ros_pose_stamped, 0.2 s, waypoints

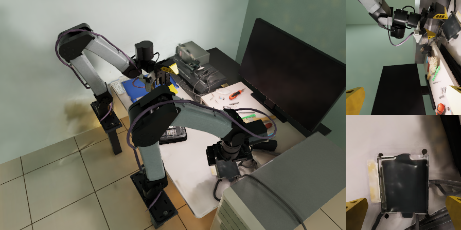R 281 -293 69, 23 13 -97, 88 -46 14, 94. L 258 24 218, 21 -98 0, -1 0 -100, 94. Camera -123 -568 787, 36 58 -73, 84 -53 -1
right_pose: {position: {x: 0.2808, y: -0.2930, z: 0.0688}, orientation: {x: 0.843, y: 0.521, z: 0.132, w: 0.003}}
right_gripper: {position: 0.0938}
left_pose: {position: {x: 0.2579, y: 0.0240, z: 0.2177}, orientation: {x: -0.076, y: 0.705, z: -0.702, w: 0.070}}
left_gripper: {position: 0.0943}

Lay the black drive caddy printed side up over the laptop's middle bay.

right_pose: {position: {x: 0.2850, y: -0.2846, z: 0.0555}, orientation: {x: 0.847, y: 0.517, z: 0.126, w: 0.006}}
right_gripper: {position: 0.0936}
left_pose: {position: {x: 0.2577, y: 0.0238, z: 0.2174}, orientation: {x: -0.078, y: 0.706, z: -0.700, w: 0.070}}
left_gripper: {position: 0.0944}
